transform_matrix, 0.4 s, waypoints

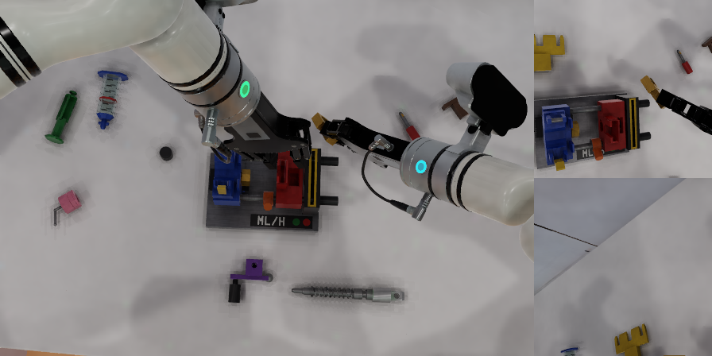R 422 -64 121, 43 58 -70, -21 -69 -70, 14. L 357 -1 233, -11 -36 -93, -3 -93 37, 26. Camera 158 9 917, 25 1 -97, 4 -100 0
right matrix: 0.880 -0.209 0.427 0.422 -0.442 -0.688 0.576 -0.064 0.173 -0.695 -0.698 0.121; gripper: 0.014
left matrix: 0.994 -0.033 -0.106 0.357 -0.069 -0.930 -0.361 -0.001 -0.087 0.366 -0.926 0.233; gripper: 0.026

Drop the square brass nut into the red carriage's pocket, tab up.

right matrix: 0.592 -0.777 0.212 0.401 -0.728 -0.403 0.555 -0.044 -0.346 -0.483 -0.804 0.126; gripper: 0.000
left matrix: 0.994 -0.033 -0.107 0.357 -0.070 -0.930 -0.361 -0.001 -0.088 0.366 -0.926 0.233
